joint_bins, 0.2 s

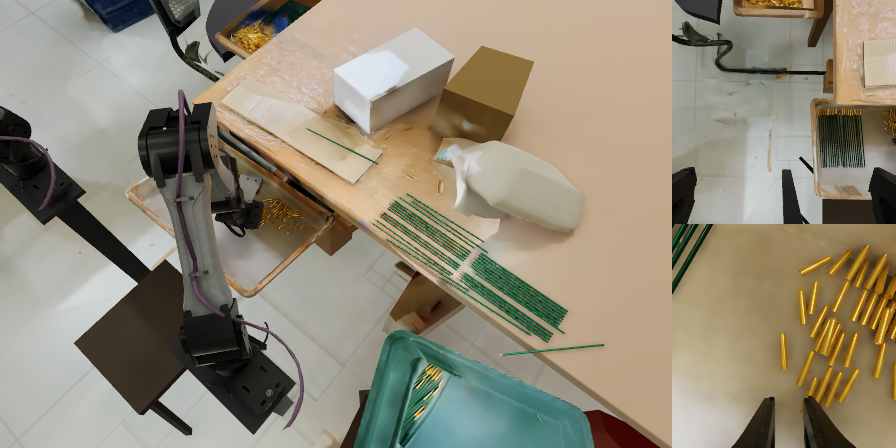R joints 49 143 56 17 5 21, 261 -24 -166, 28 18 -94, 46 -89 -3, 14. L joints 13 75 91 -78 7 10, 282 343 317, 48 -1 -88, 1 -100 2, 90. Camera 12 -519 785, 35 29 -89, 64 -77 0

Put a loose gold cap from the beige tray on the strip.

128 128 127 128 128 128 38 128 128 128 128 128 128 255
